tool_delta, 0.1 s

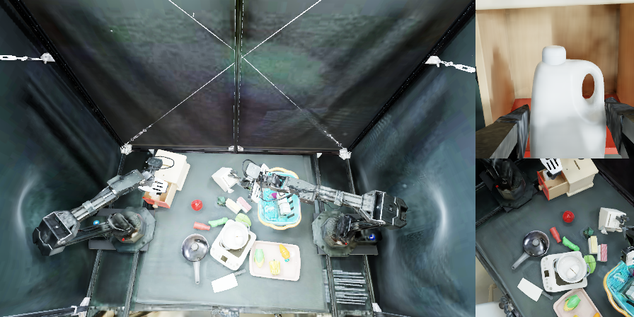R 29 966 369, -76 59 26, -34 -1 -94, 0. L -352 1104 387, 3 99 16, 97 1 -24, 41. Camera 1229, 2 89 45, 100 -2 0

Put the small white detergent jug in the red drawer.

R500500500500500500501 L488500535499497499459
